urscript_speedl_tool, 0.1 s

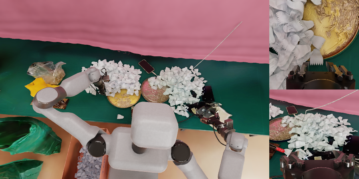R 510 1055 376, -25 58 78, 95 -1 31, 88. L -218 1187 582, 14 99 2, 11 0 -99, 43. Camera 1236, 2 89 46, 100 -2 0

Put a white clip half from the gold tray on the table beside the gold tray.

speedl(in_tool([0.000, 0.000, 0.000, 0.00, 0.00, 0.00]), a=5) # right
rq_move(0) # right
speedl(in_tool([-0.008, 0.003, 0.017, 0.00, 0.00, 0.00]), a=5) # left
rq_move(132) # left
